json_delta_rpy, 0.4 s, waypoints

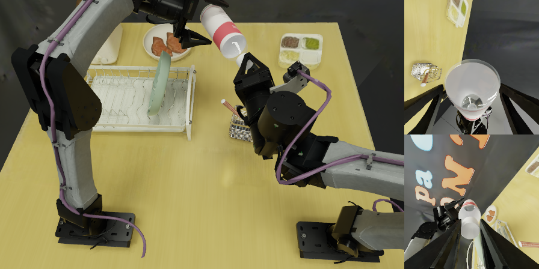R 296 -64 334, 99 14 4, 10 -42 -90, 31. L 435 16 324, 6 -90 -42, 24 -40 89, 90. Camera -74 7 710, 47 5 -88, 5 -100 -3

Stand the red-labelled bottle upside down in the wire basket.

{"right": {"grip": 0.00}, "left": {"position": {"x": 9.1, "y": -8.7, "z": -4.7}, "rotation": {"roll": 0.6, "pitch": -1.1, "yaw": 1.0}}}
